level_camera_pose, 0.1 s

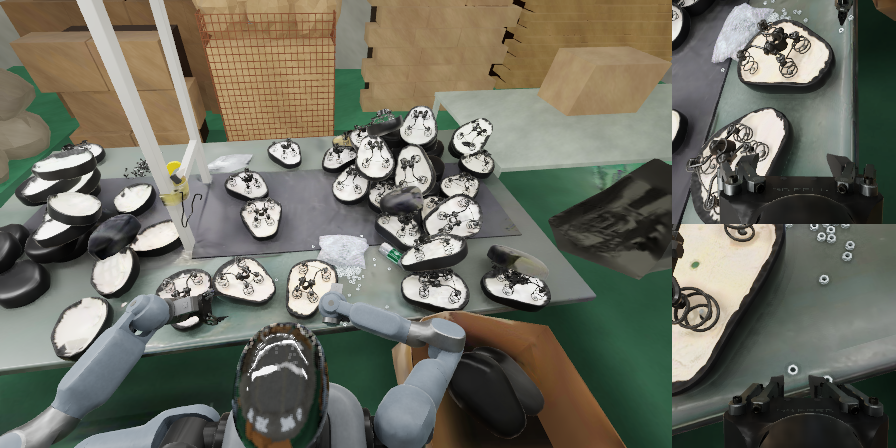R 20 1178 615, 4 94 33, 99 1 -14, 26. L -376 992 565, 39 76 52, 25 45 -86, 76. Camera 1224, 1 71 70, 100 -2 0
R505795404504594533599501486026 L406748391539576552525545414076

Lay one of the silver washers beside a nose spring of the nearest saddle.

R504796404504595531599500486025 L406747392539577551522546414075
